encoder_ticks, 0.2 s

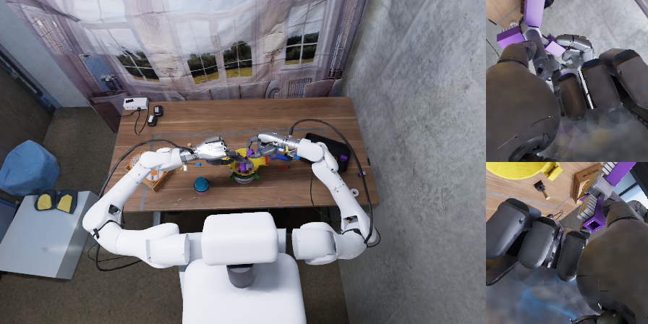R joints -54 -51 0 -129 11 -7 48, 420 -52 341, -30 67 -68, -93 -35 6, 18, tips -47 -153 229, -47 -180 231, -17 -148 130, 6 -146 128, 25 -145 122. L joints 25 70 39 -116 42 -44 25, 398 10 347, 34 -60 -73, 31 -66 68, 16, tips -75 153 217, -77 178 218, -37 148 124, -17 150 123, 3 155 118. Camera -130 -5 1335, 46 -2 -89, -5 -100 -1
1428,1473,2043,581,2179,1967,2589,18,-47,-153,229,-47,-180,231,-17,-148,130,6,-146,128,25,-145,122,2337,2839,2492,729,2527,1551,2328,16,-75,153,217,-77,178,218,-37,148,124,-17,150,123,3,155,118

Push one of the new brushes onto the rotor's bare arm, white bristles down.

1422,1476,2036,575,2170,1967,2581,0,-47,-153,229,-47,-180,231,-17,-148,130,6,-146,128,25,-145,122,2337,2839,2492,729,2527,1551,2328,0,-75,152,217,-76,177,217,-37,148,124,-17,150,123,3,155,118
